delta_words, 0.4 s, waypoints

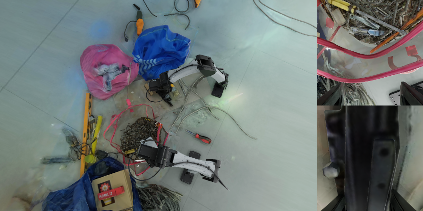R 36 1268 473, 0 100 0, 74 0 68, 45. L -25 1036 41, -19 98 4, 78 12 61, 62. Camera 1281, 0 96 29, 100 0 0

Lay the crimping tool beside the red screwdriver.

R up 14 tipaway 0 close 45 L open 1
